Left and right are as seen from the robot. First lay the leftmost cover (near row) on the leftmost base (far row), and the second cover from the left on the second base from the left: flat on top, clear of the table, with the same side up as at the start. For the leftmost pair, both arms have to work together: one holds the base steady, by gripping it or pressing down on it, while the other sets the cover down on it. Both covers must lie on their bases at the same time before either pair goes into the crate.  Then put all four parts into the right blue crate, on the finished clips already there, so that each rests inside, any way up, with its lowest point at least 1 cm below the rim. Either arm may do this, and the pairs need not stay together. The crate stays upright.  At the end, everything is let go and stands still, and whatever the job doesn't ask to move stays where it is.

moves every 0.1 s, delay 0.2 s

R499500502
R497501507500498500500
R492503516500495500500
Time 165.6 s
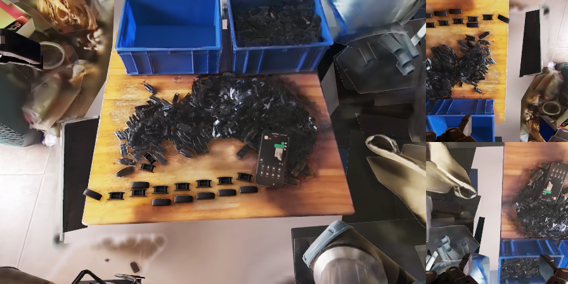C563 R606586329497588548400499495088 L424585326499588548400500498087

R486506527500492500500
R478509540500489500500
R467514552500486500500
R453519562500483499500
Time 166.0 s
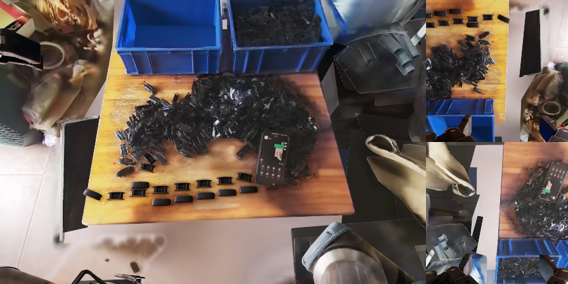C563 R604587332496588548400499492088 L424585326499588548400500498087

R437526571500480499500
R417533576500478499500
R396542579500476499500
R413534560500481500500
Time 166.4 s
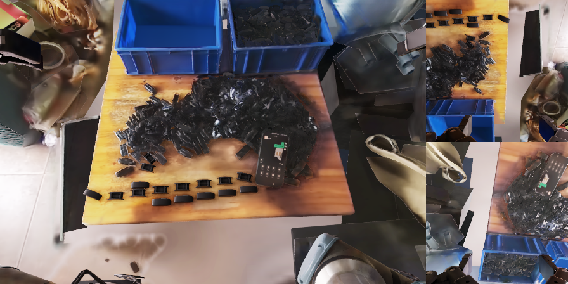C563 R594591346490588547402500479088 L424585326499588548400500498087

R396541557500479500500
R376549550501478500500
R397541537501482500500
R373551532501480500500
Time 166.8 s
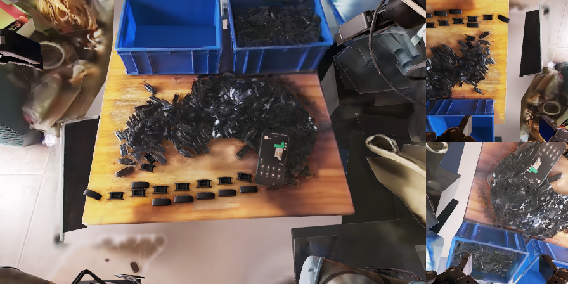C563 R572600363482588544408500461088 L424585326499588548400500498087

R404539520501485500500
R377550513501482500500
R405539507501487500500
R375553497501483500500
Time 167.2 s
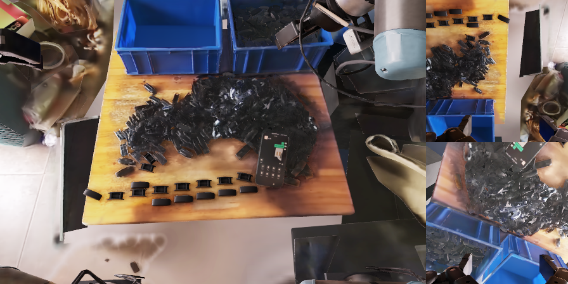C563 R545611371475587541415500447088 L424585326499588548400500498087

R403541495501487500500
R373556481501483501500
R401543482500487501500
R374558466501483501500
